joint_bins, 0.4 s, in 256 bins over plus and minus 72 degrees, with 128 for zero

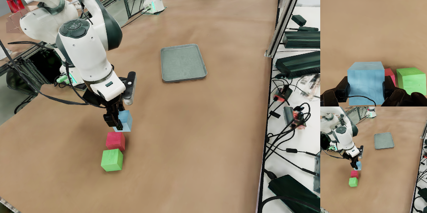R joints -16 12 -13 -128 5 140 -54, 482 -259 127, 0 0 -100, 39 -92 0, 51. Camera 838 -534 642, -35 56 -75, 90 41 -12

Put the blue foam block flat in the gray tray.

141 118 137 114 124 133 178 42
